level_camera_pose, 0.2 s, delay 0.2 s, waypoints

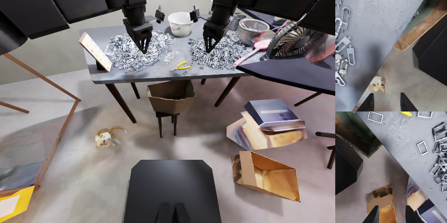R 169 246 434, 0 100 1, 57 -1 82, 25. L -103 249 435, 0 100 0, 57 0 -82, 25. Base. Camera 391, -1 87 50, 100 1 0
R542562359500600501557499582025 L474562359500600500557500418025 B500500500

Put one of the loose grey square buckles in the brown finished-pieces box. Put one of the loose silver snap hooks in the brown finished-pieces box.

R542562359500600501557499582026 B520502500
